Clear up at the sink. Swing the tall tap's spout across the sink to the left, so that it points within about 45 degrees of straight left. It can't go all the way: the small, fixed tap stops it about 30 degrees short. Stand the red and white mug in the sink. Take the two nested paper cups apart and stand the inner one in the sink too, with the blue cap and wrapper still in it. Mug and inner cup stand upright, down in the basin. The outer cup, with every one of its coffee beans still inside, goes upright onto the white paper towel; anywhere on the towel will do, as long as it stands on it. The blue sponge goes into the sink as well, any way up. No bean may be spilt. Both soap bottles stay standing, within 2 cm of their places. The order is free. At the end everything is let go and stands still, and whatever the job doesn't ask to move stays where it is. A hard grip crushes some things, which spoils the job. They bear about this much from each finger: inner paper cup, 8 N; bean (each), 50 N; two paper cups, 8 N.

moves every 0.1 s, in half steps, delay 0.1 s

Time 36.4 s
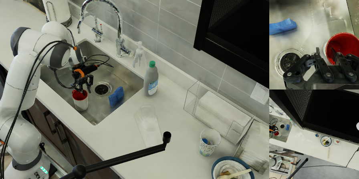C550 R428824515524592467419500441030e410680451

R497496490
R496500488
R497500490
R498500492
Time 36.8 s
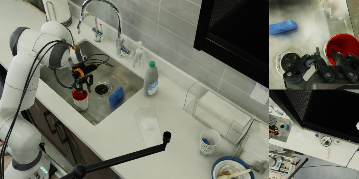C550 R428824515524591467419500441030e410679451

R500500496
hold
hold
hold
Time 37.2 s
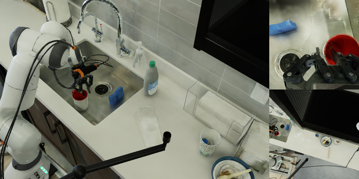C550 R428824514524591467419500441030e410679451

R493476508
R487452518
R482430523500502500492
R479416524499502498492
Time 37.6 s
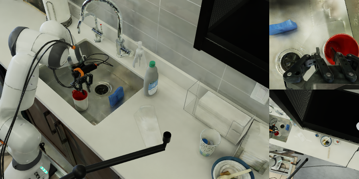C550 R428821515523592468419500441029e409677450

R491402514502508499494
R502392504504516498500
R539384471508526498500
R568376440512532498500
